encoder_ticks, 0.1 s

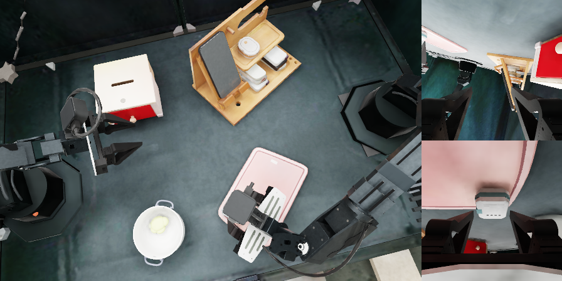R joints 32 26 8 -46 58 105, -154 -17 43, 45 45 -77, -71 70 -1, 51. L joints 16 -34 75 22 -20 -32, 57 174 121, 13 -91 -39, 95 23 -22, 55. Camera -181 22 665, 32 -3 -95, -22 -97 -5
2416,2338,2142,1519,2708,3242,51,2234,1665,2907,2300,1820,1688,55

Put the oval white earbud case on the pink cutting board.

2412,2271,2127,1549,2752,3184,51,2234,1665,2907,2300,1820,1688,55
